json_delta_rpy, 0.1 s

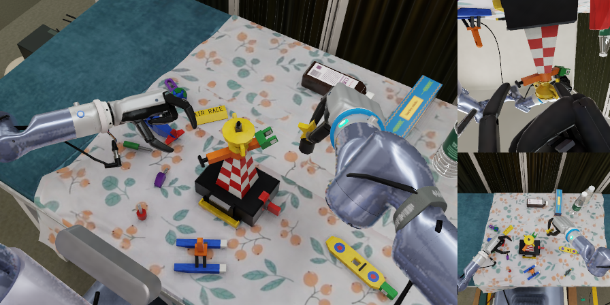R 457 -104 230, -18 68 -71, 98 20 -6, 10, tips -35 79 126, -35 113 132, -33 84 80, -50 84 71, -68 90 65. L 404 121 112, -9 -100 1, 99 -9 11, 56, tips 47 52 130, 50 128 138, 39 83 80, 54 84 68, 70 91 59. Camera 9 -247 822, 48 32 -82, 55 -83 0

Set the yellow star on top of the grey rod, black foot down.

{"right": {"position": {"x": -2.8, "y": 6.9, "z": 3.7}, "rotation": {"roll": 0.0, "pitch": 0.0, "yaw": 1.1}, "grip": 0.00}, "left": {"position": {"x": 2.4, "y": -4.4, "z": -0.8}, "rotation": {"roll": -0.9, "pitch": 0.3, "yaw": 0.4}, "grip": 0.64}}
